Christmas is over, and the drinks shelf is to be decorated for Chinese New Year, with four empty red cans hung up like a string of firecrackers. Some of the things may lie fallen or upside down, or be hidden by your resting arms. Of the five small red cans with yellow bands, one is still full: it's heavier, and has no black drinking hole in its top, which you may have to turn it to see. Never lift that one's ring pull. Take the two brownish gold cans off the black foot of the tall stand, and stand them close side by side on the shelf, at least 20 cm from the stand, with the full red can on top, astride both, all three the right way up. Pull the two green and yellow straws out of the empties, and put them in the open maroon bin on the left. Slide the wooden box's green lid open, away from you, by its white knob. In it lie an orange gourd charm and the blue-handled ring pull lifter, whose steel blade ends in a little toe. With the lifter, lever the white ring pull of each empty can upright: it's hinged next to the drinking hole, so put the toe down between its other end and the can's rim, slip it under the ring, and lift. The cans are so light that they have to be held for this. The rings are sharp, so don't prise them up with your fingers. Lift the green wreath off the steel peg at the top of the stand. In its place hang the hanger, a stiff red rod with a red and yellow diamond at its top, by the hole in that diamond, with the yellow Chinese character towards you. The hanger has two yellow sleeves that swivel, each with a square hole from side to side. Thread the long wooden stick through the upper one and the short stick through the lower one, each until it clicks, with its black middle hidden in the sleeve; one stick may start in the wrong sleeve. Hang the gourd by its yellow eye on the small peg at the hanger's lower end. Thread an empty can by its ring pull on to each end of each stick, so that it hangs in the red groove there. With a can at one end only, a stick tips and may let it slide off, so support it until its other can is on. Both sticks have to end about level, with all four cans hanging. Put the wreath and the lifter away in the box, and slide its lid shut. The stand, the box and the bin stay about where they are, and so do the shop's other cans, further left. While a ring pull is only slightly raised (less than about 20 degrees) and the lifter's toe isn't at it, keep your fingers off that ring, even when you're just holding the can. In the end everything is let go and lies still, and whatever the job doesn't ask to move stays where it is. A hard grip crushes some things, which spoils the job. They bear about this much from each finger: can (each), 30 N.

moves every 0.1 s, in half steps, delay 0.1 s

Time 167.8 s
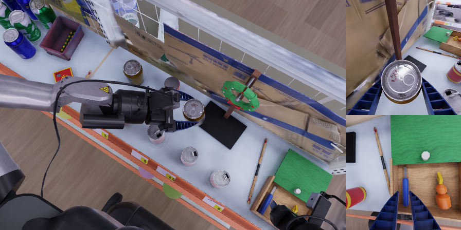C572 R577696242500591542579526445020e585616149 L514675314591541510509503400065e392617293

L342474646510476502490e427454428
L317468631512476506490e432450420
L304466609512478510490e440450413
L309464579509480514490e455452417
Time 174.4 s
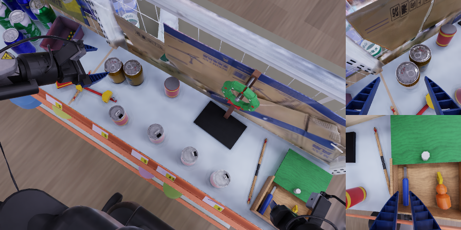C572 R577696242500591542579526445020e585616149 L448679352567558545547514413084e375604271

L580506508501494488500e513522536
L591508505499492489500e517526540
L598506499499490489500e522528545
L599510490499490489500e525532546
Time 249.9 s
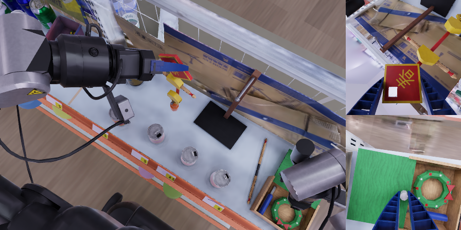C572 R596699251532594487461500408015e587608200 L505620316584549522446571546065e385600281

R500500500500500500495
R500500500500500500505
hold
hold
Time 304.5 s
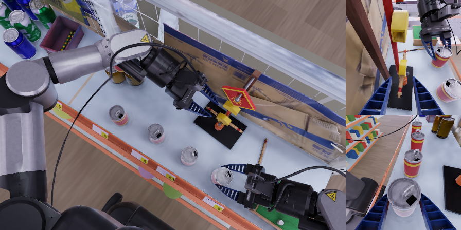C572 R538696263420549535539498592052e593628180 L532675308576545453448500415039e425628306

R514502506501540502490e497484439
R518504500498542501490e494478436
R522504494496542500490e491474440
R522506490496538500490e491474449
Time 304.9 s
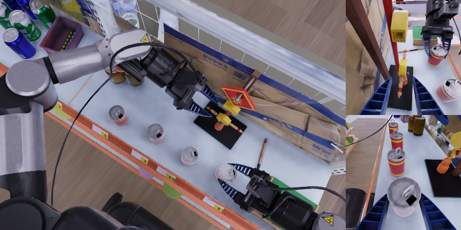C572 R542696265434549557565498576052e592624170 L532675308576545453448500415039e425628306

R518506487496530500490e490478461
R512506488495518498490e493484477
R504502494497508499490e497492490
hold
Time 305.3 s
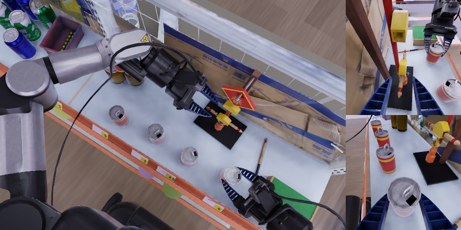C572 R545696264443550565575499566052e591621164 L532675308576545453448500415039e425628306

R498504496
R500504496
hold
hold
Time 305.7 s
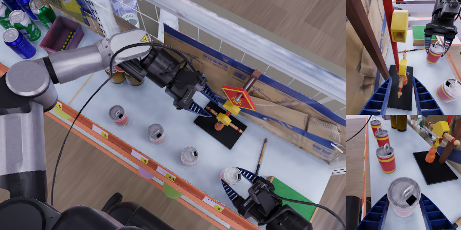C572 R545697263443550565575499566052e590621163 L532675308576545453448500415039e425628306

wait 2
R500504500
R500506500
R498508501
R501508502
R501508502
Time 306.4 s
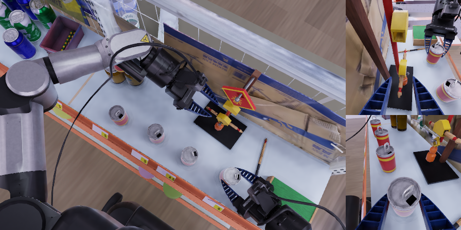C572 R544698263443550565575499566052e591621163 L532675308576545453448500415039e425628306

R502508499
R500508500
R500510500
R500510500
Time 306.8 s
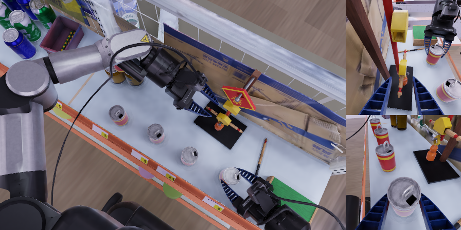C572 R544699263443550565575499566052e591622164 L532675308576545453448500415039e425628306

R502510499
R503510501
R503506501500500500535
R500504500500500500535
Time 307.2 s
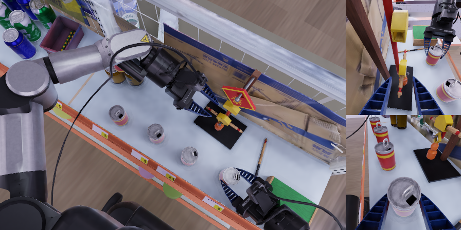C572 R545700263443550565575499566060e591623164 L532675308576545453448500415039e425628306

R500502500500500500525
R500502500500500500506
hold
hold
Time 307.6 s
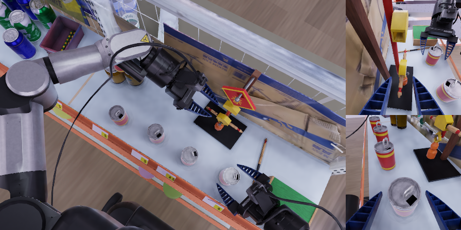C572 R545701263443550565575499566085e591622164 L532675308576545453448500415039e425628306

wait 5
R499492503500496500500e500496504
R497472504501488502500e502486513
R498448505501478502500e502474519
R504436503502474499500e502466521
R510438502502478495500e499466516
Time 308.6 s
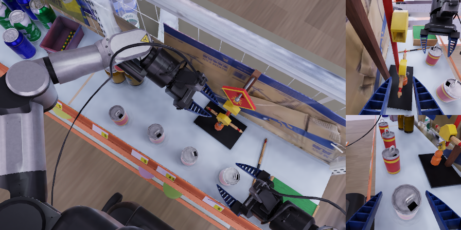C572 R543693263434549557566501575085e591620167 L532675308576545453448500415039e425628306

R509456500500486496500e498476510
R507480501501494497500e500488504
R504496500
hold
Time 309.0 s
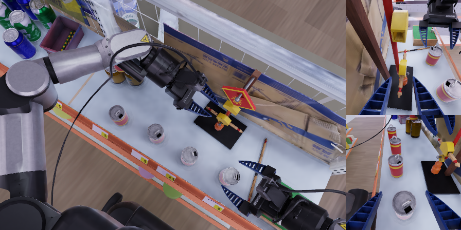C572 R544687263432550553561500579085e591616169 L532675308576545453448500415039e425628306

hold
hold
R503526501e503516507
R503580501e508550521
R497598499e509562522
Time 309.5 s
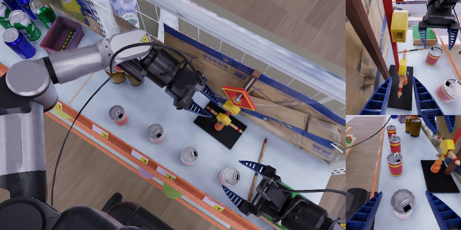C572 R545693264432550553561498579085e591619170 L532675308576545453448500415039e425628306

R496558495e503538512
R497516499
hold
hold
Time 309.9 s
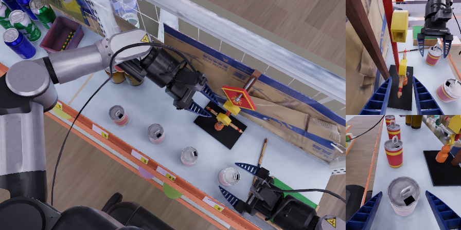C572 R545701263432550553561500579085e592624172 L532675308576545453448500415039e425628306

hold
R498500501500500500493
R500500500500500500493
R500500500500500500486
R500500500500500500486
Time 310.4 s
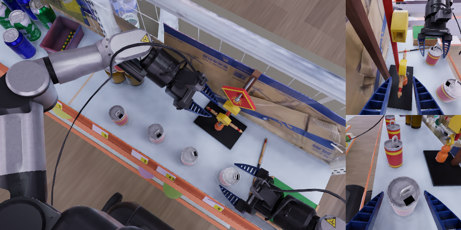C572 R545701263432550553561500579075e592625172 L532675308576545453448500415039e425628306

R500500500500500500486
R500500500500500500486
R500500500500500500486
R500500500500500500486
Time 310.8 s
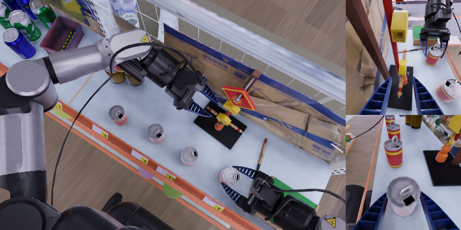C572 R545701263432550553561500579053e592625172 L532675308576545453448500415039e425628306

R500500500500500500486
R500500500500500500486
R500500500500500500493
R500500500500500500493
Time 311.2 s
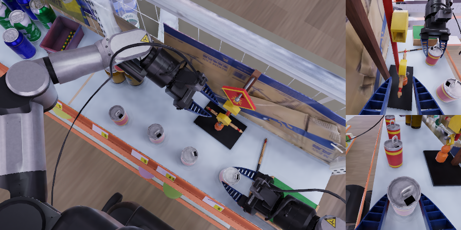C572 R545701263432550553561500579052e592624171 L532675308576545453448500415039e425628306

R500488500500500500493
R500476500
R500466500
R498478501
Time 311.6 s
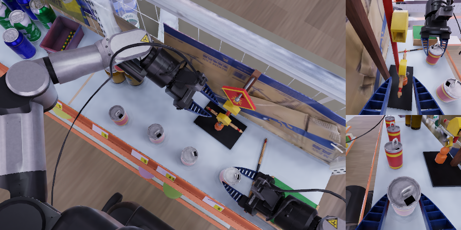C572 R545698263432550553562500579052e592623171 L532675308576545453448500415039e425628306

R498490501
hold
hold
hold
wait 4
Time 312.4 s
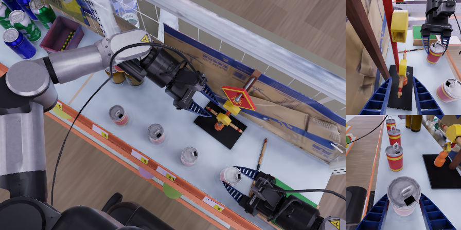C572 R545696263432550553561500579052e592622170 L532675308576545453448500415039e425628306

R500498504503500501490e500504500
R497490517509506505490e500508496
R495480531516514510490e500514491
R496478538519520511490e498516487
R504482540519524511490e497520486
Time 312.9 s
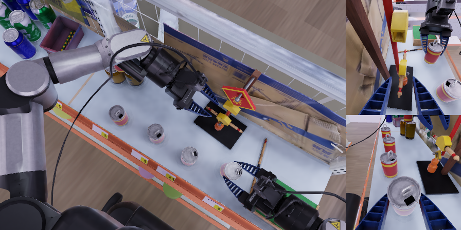C572 R545692269435541564568494573052e592624169 L532675308576545453448500415039e425628306

R513490536515528508490e498522483
R520502528508528507490e498520481
R521510516503526505490e496516482
R520514508501520502490e497514486
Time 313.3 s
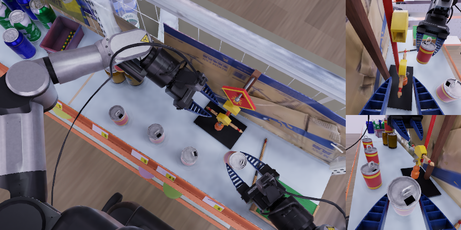C572 R549691276448533579581492557052e591627166 L532675308576545453448500415039e425628306

R510512502498512501490e497508490
R503506501e498504496
hold
hold
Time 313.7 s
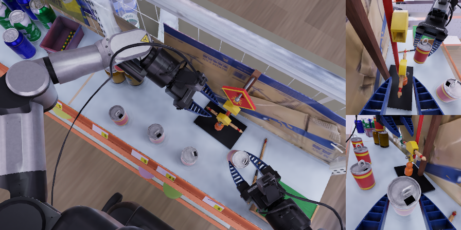C572 R551692276452533581584492553052e591628164 L532675308576545453448500415039e425628306

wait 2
R502498504503502501490e500504500
R511494519504506498490e501508502
R522490536503512496490e501512506
R532482551505518496490e501516511
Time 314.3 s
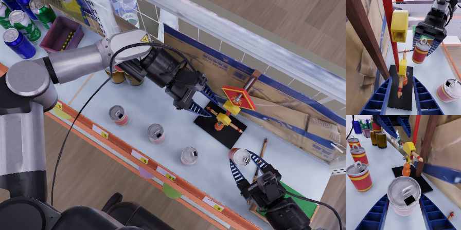C572 R553692280456533584587490549052e591630165 L532675308576545453448500415039e425628306

R536482556505522496490e502522513
R536486556500522496490e501526515
R532490551496520497490e501528515
R524494544493518499490e499528516
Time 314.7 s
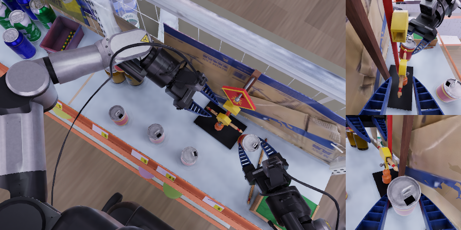C572 R561689291471534589593487535052e591634167 L532675308576545453448500415039e425628306

R513502531489512501490e499530516
R494504521486506503490e498530514
R484506512482502504490e495532513
R469504504483496506490e495528513
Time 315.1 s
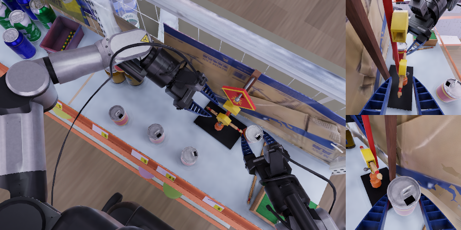C572 R561691295476544587595492530052e591640170 L532675308576545453448500415039e425628306

R463502498486492507490e496524511
R463500493490490507490e497520508
R470496492494492505490e497514504
R482498495495494504490e499508503
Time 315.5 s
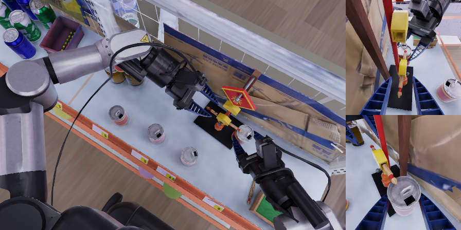C572 R554692294469550581593498536052e590644172 L532675308576545453448500415039e425628306

R491498500e499504503
hold
R504498503
R505498502
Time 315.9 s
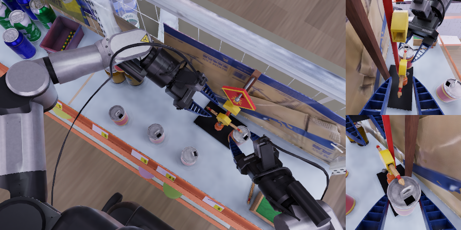C572 R553691294467550580592500538052e590645173 L532675308576545453448500415039e425628306

R505498502
R503498501
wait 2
L493502503e496500500
L474506510500498500500e479498499
L446512517500494500500e455494495
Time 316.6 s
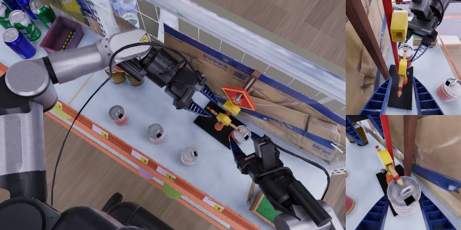C572 R553691294467550580593500538052e590644173 L531675309577544454448500415039e422627306

L419518521498492501500e435490489
L398522523496490500500e421486483
L380522523496486500500e407480474
L367522518496482500500e397474461
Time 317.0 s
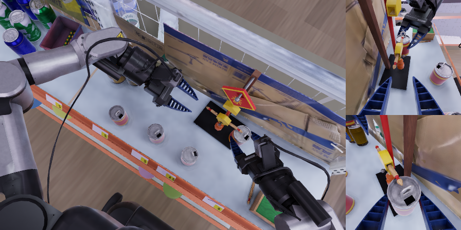C572 R553691294467550580593500538052e590644173 L511678314580543458454500411039e408624302

L360516510496480500500e395468449
L358512500496478500500e399464438
L361506492495476498500e405458428
L367500487495472498500e416454419
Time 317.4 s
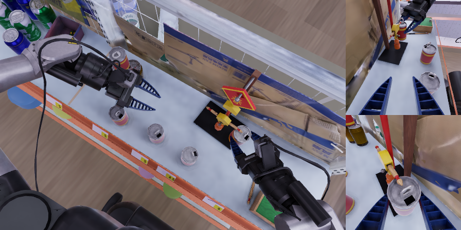C572 R553691294467550580593500538052e590644173 L483679315586541470468499405039e389617290

L378494482496470497500e427452413
L392488479498470496500e440450413
L409486477497472499500e455454417
L425482479499474498500e468460424
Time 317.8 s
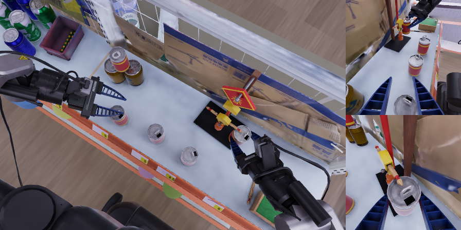C572 R553691294467550580593500538052e590644173 L461677311591539488488498401039e376608274

L444480485503478496500e478466437
L456488488501484497500e486476453
L476494492499490498500e493486472
L491498495e497494490
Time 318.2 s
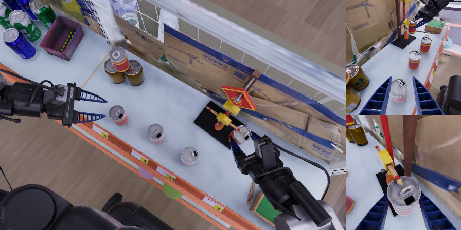C572 R553691294467550580593500538052e590644173 L452673309593537500500500400039e372603264

hold
hold
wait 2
L494538510500498509500e503508514
L476612523501492524500e508524540
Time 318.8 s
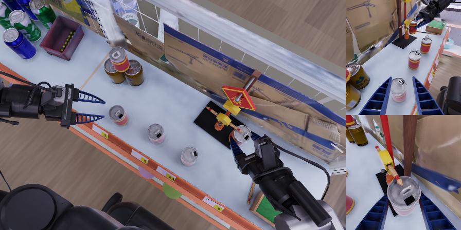C572 R553691294467550580593500538052e590644173 L452676310592538501501500400039e372603265

L469634519501492529500e511528546
L480576505497496517500e506516526
L496518500
hold
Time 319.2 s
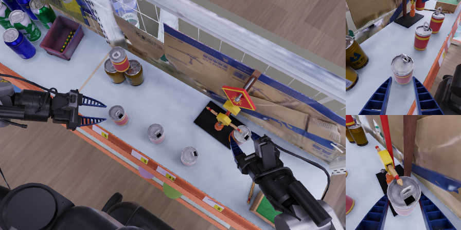C572 R553691294467550580593500538052e590644173 L448692312587550504504500400039e373606270

hold
hold
L499502498500500500540
L500502500500500500540
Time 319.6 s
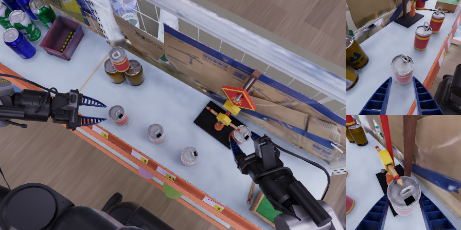C572 R553691294467550580593500538052e590644173 L448692312586550504504500400052e373606270

L500500500500500500532
L500500500500500500513
hold
hold
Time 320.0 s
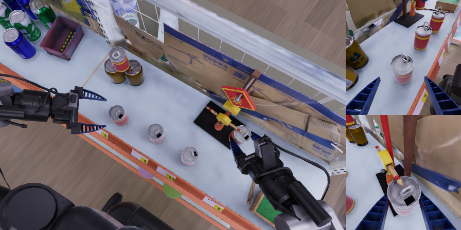C572 R553691294467550580593500538052e590644173 L448692312586550504504500400084e373606270

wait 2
L509506500
L521512501
L527514500
L527512500
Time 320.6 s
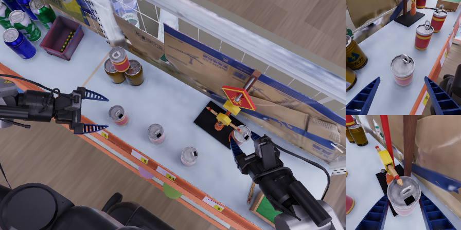C572 R553691294467550580593500538052e590644173 L451695312586550504505500400084e374607271

L520508499
L520508499
L518508500
L520508499
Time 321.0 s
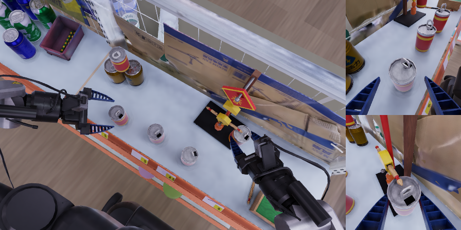C572 R553691294467550580593500538052e590644173 L454697312586550504505500400084e375609274

L516506501
L515506499
L513506500
L513504500
